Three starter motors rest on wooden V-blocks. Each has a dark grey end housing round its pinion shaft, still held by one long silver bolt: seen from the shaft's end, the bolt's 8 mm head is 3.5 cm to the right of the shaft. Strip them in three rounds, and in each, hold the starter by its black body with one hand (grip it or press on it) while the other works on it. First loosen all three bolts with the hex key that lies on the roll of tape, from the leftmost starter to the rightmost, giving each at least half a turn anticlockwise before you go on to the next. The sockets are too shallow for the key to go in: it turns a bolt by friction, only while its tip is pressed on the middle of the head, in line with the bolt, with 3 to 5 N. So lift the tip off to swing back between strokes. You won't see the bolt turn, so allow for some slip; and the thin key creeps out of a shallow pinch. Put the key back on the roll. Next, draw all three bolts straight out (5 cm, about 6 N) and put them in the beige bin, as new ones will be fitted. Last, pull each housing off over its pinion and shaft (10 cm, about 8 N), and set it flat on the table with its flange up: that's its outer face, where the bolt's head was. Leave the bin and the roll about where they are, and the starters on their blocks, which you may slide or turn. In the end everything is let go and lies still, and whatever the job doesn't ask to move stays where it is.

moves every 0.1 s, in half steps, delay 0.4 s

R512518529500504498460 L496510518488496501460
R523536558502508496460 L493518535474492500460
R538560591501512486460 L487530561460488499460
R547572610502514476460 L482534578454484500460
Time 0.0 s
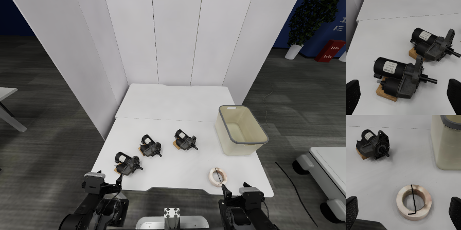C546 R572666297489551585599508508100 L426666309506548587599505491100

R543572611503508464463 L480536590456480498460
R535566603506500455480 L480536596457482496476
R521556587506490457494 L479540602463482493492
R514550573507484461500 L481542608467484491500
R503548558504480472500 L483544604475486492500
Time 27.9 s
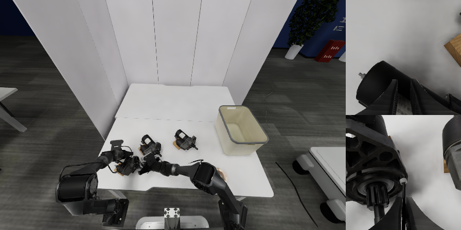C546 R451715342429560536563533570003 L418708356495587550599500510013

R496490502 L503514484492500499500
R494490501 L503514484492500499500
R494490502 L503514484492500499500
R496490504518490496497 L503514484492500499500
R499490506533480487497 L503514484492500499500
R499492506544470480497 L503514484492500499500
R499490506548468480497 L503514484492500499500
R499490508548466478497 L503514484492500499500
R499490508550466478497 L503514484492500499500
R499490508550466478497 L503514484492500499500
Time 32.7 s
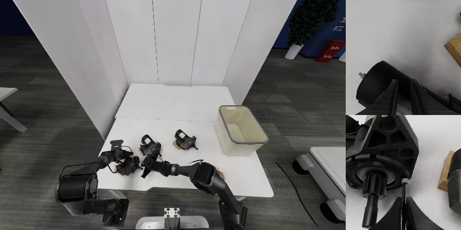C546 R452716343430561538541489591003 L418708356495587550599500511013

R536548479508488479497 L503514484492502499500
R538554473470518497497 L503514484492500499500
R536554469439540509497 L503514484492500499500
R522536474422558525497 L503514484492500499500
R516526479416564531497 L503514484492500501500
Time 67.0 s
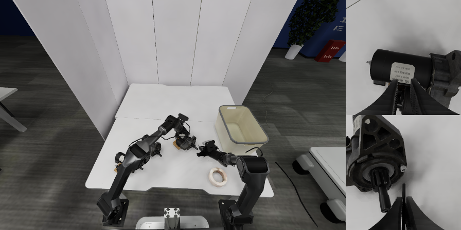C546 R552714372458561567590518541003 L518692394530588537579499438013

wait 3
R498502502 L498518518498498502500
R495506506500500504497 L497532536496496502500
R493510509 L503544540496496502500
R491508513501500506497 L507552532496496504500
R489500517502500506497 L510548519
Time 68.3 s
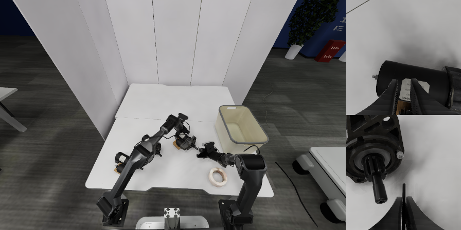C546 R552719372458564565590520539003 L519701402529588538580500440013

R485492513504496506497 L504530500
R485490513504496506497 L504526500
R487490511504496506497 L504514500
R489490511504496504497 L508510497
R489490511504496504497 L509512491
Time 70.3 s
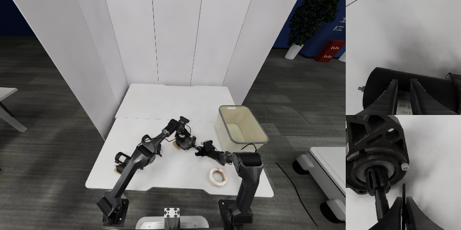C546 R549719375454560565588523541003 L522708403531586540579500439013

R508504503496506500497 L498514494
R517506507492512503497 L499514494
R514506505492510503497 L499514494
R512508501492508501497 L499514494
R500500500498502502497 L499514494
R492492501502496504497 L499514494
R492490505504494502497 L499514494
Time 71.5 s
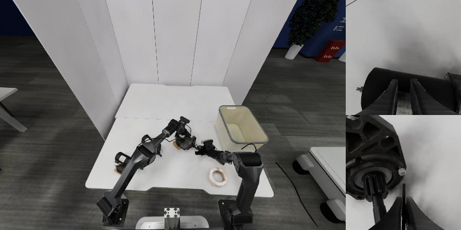C546 R549717377454559566589524539003 L523708403531586540579501439013

R499494508 L499514494
R499492508 L499514494
R499492508 L498512494
R499492508 L499512494
R499492508 L499514494
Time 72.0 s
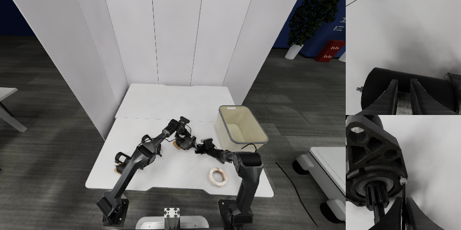C546 R549716378454558567588523541003 L523708403531586540579501439013

R499492508 L499514494
R499492508 L498512494
R499492506 L498512494
R499492506 L499514494
R499492506 L499514494
R503492510515490485497 L499512494
R505490512525478468497 L499512494
R507490513534470455497 L498512494
R507490513536466451497 L499512494
R507490513538466451497 L499512494
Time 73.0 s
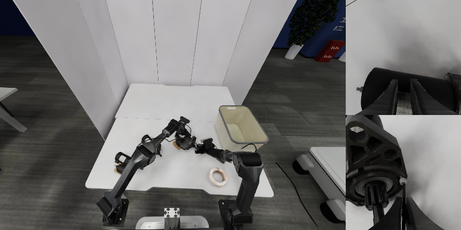C546 R549716379454558567588521543003 L523708403531586540579501439013

R507490513536466451497 L498512494
R507488513536466449497 L498512494
R507488513536466449497 L499512494
R505488514536466449497 L499514494
R505488514536466449497 L498512494
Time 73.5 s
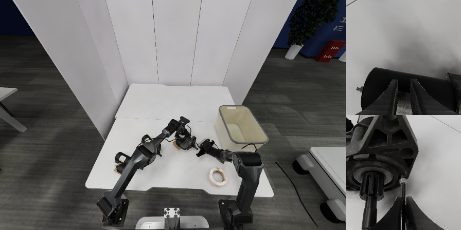C546 R550716380456559568575481564003 L523708403531586540579501439013

R505510486517476466497 L499512494
R502534456498488482497 L499512494
R502542450469518519497 L499512494
R502542454450542546497 L498512494
R499528468440560569497 L499514494
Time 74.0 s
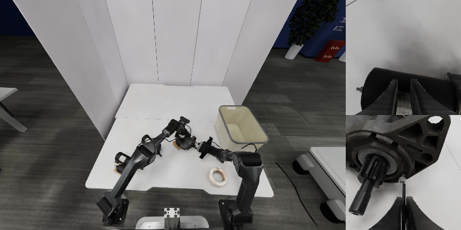C546 R552715381459558571545445571003 L523708403531586540579501439013

R498520474438566577497 L498512494
R492508481443566583497 L498512494
R487498487445568587497 L499512494
R488488501467544561497 L498514494
R491482515489520533497 L498512494
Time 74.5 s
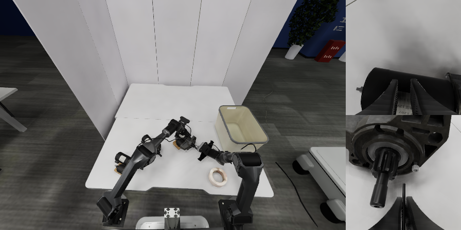C546 R551720376458563565574482565003 L523708403531586540579501439013

R495484516501504508497 L499512494
R497488512504498502497 L499512494
R499494506 L498512494
R500496504 L498512494
R501494506502500500497 L498514494
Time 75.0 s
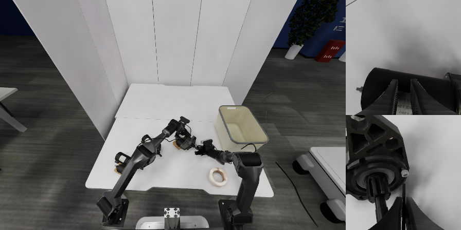C546 R549717378454559567588523541003 L523708403531586540579500439013

R501492508 L499512494
R499492506 L498512494
R499492506 L498512494
R499492506 L498514494
R499492506 L499514494
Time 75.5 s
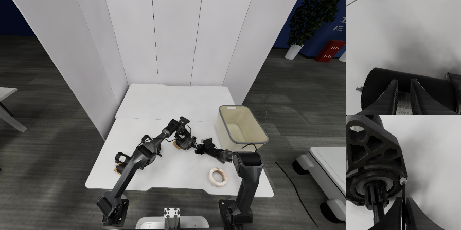C546 R549716378453558566588523542003 L523708403531586540579500439013

R499492506 L498512494
R498492504 L498512494
R496492504 L498512494
R496494504 L499512494
R496494504 L499512494
R501492506515488485497 L498512494
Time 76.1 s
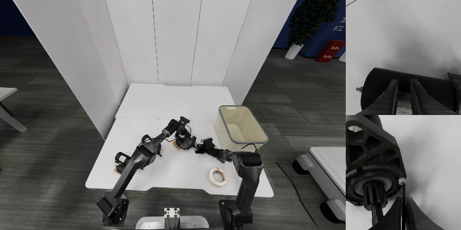C546 R549716379454559566588522542003 L523708403531586540579500439013

R505492510525478468497 L498512494
R505492510534468455497 L498514494
R505490512536466451497 L498512494
R505490512536466451497 L498512494
R505490512536466451497 L498514494
R505490512536464449497 L498512494
R505490510536464449497 L498512494
R505490512536464449497 L498512494
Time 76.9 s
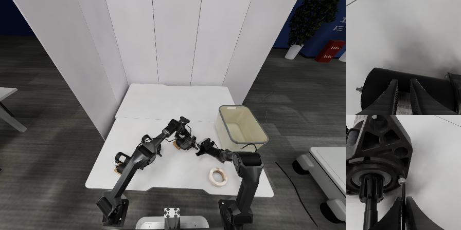C546 R550716380456559568579490560003 L523708403531586540579500439013

R503490510536464447497 L499512494
R502512482517476464497 L498512494
R502540450496488482497 L498512494
R507554437465518519497 L498512494
R505556439444540547497 L498512494
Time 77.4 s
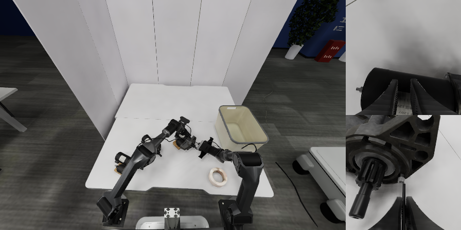C546 R552715382459558570550449570003 L523708403531586540579500439013

R499552442431554566497 L498514494
R498538456432562574497 L499512494
R493520470439566581497 L498512494
R490510477441566587497 L498512494
R491500491463544559497 L498512494
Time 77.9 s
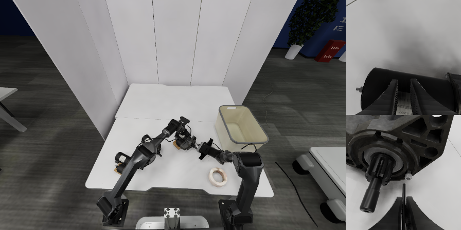C546 R551718377458561567565468569003 L523708403531586540579500439013

R492492503485520531497 L498514494
R498496504497504506497 L498514494
R500500502 L498512494
R500504498498498498497 L498512494
R500500502500496498497 L498512494
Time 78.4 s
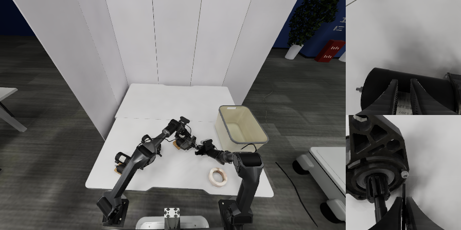C546 R549717377454558567588523541003 L523708403531586540579500439013

R500498502 L498514494
R498496504502498500497 L498512494
R498498504 L498512494
R498496504 L498512494
R498496504 L498512494
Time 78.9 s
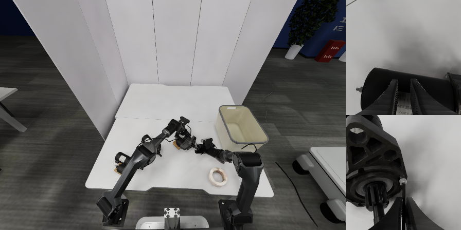C546 R549716379453558567588522542003 L523708403531586540579500439013

R498498502 L498512494
R498498502 L499512494
R498498502 L498512494
R498496504 L498512494
R498496504 L498512494
R501496506513490485497 L498512494
R505496510525478468497 L498512494
R507494509534470455497 L498514494
R507494509536466451497 L498512494
R505494510536466451497 L498512494
R505494510534466451497 L498512494
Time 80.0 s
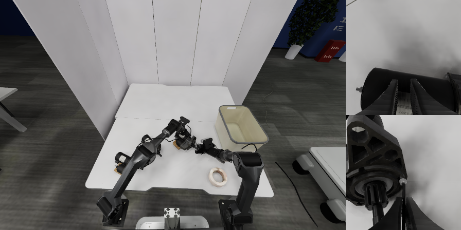C546 R549716379454558567587514547003 L523708403531586540579500439013

R505494510534466449497 L498514494
R505494510534466449497 L498512494
R505494510536464447497 L498512494
R503494510536464447497 L498512494
R502516480515474465497 L498512494
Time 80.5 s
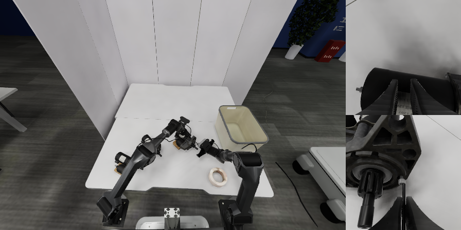C546 R551716380457558569570473566003 L523708403531586540579500439013

R500540450494486482497 L498512494
R504548450467518519497 L498512494
R506546457448540545497 L498512494
R502546458435554566497 L498514494
R498544458432560572497 L498512494
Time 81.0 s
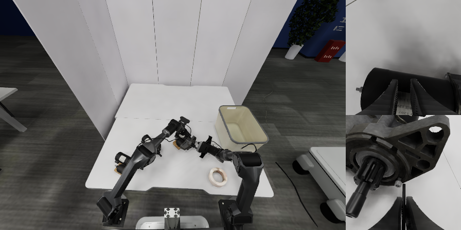C546 R551714382459556572544443570003 L523708403531586540579500439013

R493534462434560578497 L498512494
R489524467437560584497 L498514494
R490520473457538556497 L498514494
R492516479476516528497 L498512494
R495514484491500507497 L498512494
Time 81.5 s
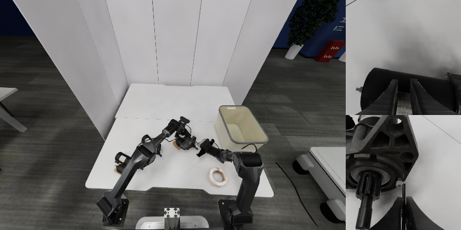C546 R551715380457558569582493557003 L523708403531586540579500439013

R495512488496496500497 L498514494
R495510490498494498497 L498512494
R495510492 L498512494
R499512494 L498514494
R499510494496498498497 L498514494
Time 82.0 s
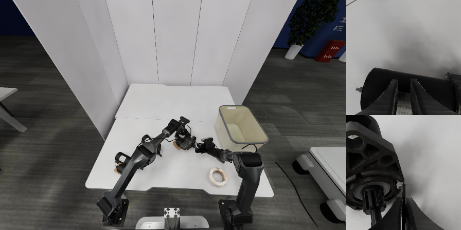C546 R549715380454557568589522541003 L523708403531586540579500439013

R499510494 L498512494
R499510492 L498512494
R499510492 L498512494
R499510492 L498512494
R499510492 L498514494
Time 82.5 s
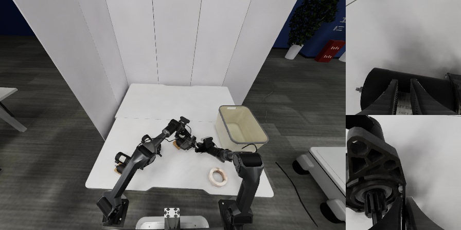C546 R549714380453557568588522542003 L523708403531586540579500439013

R499510492 L498514494
R499510492 L498512494
R499510494 L498512494
R499508494 L498512494
R499506494 L498514494
R500506496 L498512494
R500506496 L498512494
R500506496 L498512494
R500506496 L498512494
